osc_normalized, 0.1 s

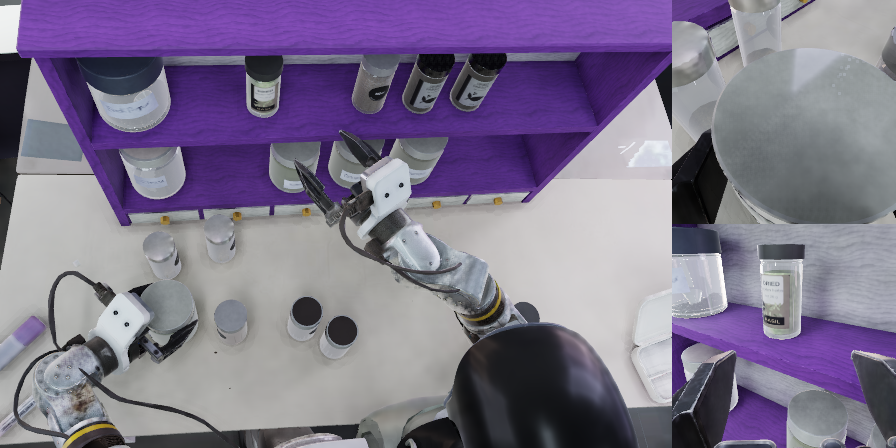R 353 97 271, 84 55 2, 55 -84 1, 64. L 237 293 66, 59 -69 -41, -76 -65 1, 69. Camera 13 201 859, 38 -17 -91, -12 -98 13

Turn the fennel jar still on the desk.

[-0.037, -0.079, -0.050, 0.015, -0.025, 0.002, -0.59, 0.008, 0.008, -0.009, -0.009, -0.008, 0.021, -0.59]
